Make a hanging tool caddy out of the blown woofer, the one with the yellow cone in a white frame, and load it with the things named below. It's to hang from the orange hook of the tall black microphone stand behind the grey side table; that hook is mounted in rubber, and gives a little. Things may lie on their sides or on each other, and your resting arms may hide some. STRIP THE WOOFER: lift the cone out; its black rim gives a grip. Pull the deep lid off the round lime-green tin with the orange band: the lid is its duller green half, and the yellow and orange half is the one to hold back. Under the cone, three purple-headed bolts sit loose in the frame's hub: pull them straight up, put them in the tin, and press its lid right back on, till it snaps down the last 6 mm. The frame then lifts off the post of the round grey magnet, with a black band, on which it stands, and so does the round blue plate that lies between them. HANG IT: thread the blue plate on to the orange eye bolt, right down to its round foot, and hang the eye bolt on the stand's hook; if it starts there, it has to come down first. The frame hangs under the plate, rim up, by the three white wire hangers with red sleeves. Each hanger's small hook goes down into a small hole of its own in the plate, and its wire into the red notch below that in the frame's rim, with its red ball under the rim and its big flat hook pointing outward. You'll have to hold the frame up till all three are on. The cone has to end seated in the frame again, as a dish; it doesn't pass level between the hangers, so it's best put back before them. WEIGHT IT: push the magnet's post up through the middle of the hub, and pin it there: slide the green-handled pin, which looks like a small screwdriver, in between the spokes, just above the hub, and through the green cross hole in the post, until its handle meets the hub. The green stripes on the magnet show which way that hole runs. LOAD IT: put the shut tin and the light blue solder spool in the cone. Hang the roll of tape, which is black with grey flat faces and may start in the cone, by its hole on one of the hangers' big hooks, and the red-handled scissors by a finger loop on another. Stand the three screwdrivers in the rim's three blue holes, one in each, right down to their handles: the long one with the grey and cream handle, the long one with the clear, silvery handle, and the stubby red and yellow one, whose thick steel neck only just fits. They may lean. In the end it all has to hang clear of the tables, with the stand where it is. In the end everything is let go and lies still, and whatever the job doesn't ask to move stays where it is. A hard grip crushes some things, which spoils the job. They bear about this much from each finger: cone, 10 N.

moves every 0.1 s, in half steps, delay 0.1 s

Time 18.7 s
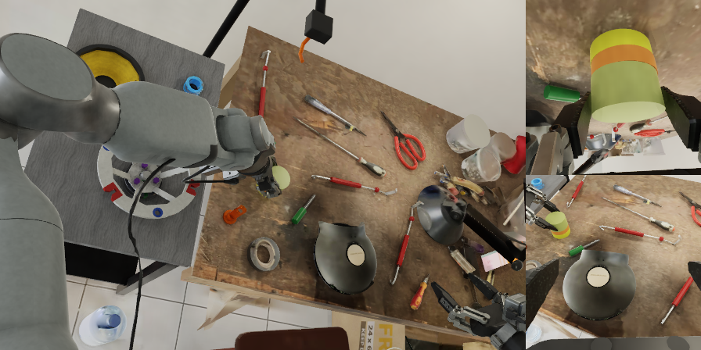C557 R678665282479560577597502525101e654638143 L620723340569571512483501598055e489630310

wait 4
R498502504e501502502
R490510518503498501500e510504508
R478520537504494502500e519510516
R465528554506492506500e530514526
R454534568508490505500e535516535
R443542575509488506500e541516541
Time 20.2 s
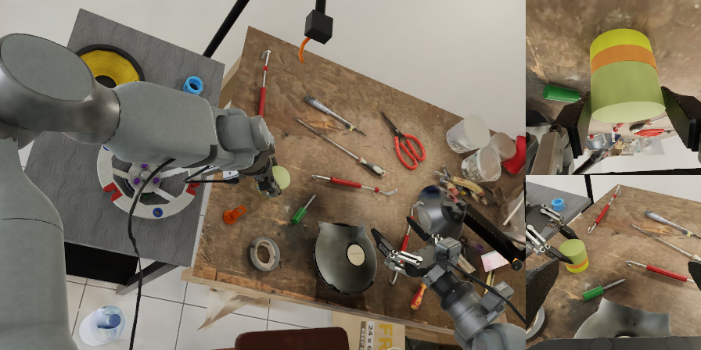C557 R655681312465548580592503538101e670643160 L620723340569571512483500598055e489630310

R409560555503492505500e549496569
R416562542502492503500e545488566
R427566530e544484565
R439564519495498499500e540478562
R453564508493498497500e534476556
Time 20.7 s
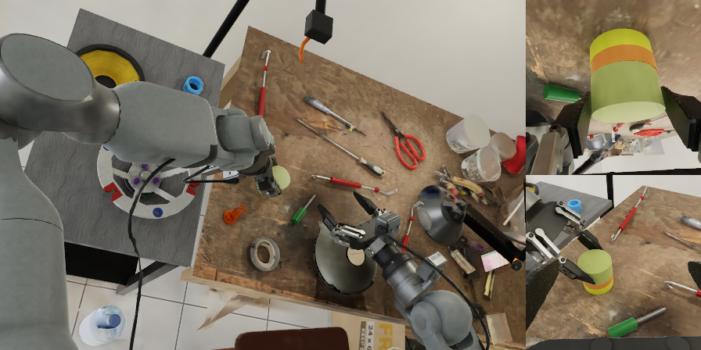C557 R635696324460546580590504543101e682641176 L620723340569571512483500598055e489630310

R465560500495500496500e528474551
R481558493495502496500e524474544
R488550488495502496500e519474535
R498542489494504494500e515478528
R502530492495502496500e511484522
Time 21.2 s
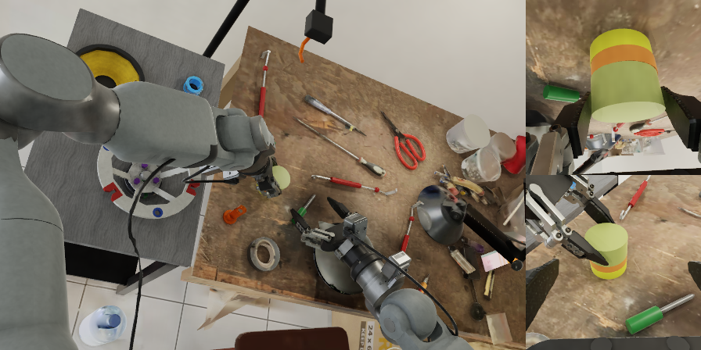C557 R629709324463550578591502541101e688635188 L620723340569571512483500598055e489630310

R501516495e506490513
R503508498e503496505
hold
hold
hold
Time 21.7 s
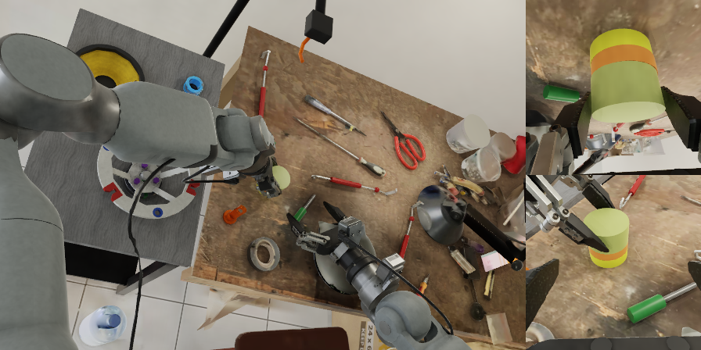C557 R629712323464552578591502541101e689634190 L620723340569571512483500598055e489630310

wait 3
R485516514502500499477
R472532527502498499477
R463538532501498502483
R466536537503498501495
R470538539
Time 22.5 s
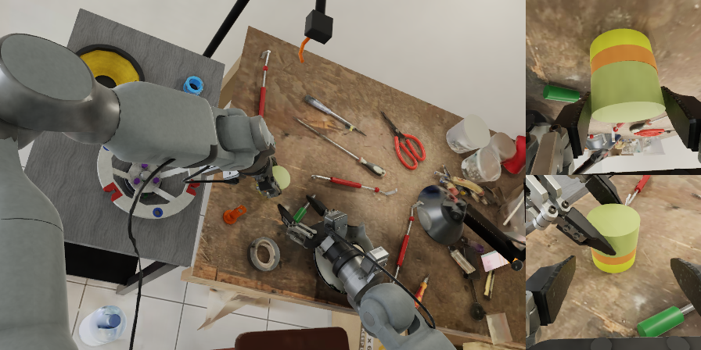C557 R624719328464551578591501542078e685646191 L620723340569571512483500598055e489630310

R476536541
R486522527
R490518522
R490522522
R489518521
